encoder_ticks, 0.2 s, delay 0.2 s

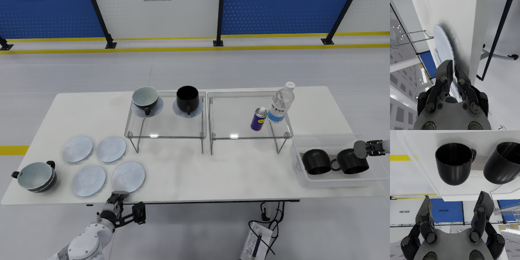R joints 18 -22 -40 -61 -165 11 -42, 496 -577 144, 38 0 -92, 0 100 0, 98. L joints 97 -36 -57 -101 129 2 -24, 400 320 17, 85 -8 -52, -52 6 -85, 4. Camera 157 31 780, 57 1 -82, -1 -100 -2
2254,1795,1591,1356,165,2169,1565,98,3154,1635,1402,898,3516,2075,1777,4

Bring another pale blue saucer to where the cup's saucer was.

2254,1795,1591,1356,165,2169,1565,98,3170,1671,1382,844,3485,2056,1758,0
